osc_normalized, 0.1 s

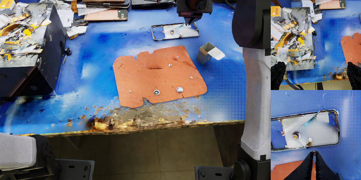R 492 -131 70, 22 3 -98, -1 -100 -3, 7. L 275 273 318, 49 -1 -87, 0 -100 1, 94. Camera -82 -3 545, 53 6 -85, 6 -100 -3

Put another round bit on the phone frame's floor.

[0.001, -0.004, -0.033, 0.002, 0.001, -0.006, 0.91, 0.000, 0.000, 0.000, 0.000, 0.000, 0.000, -1.00]
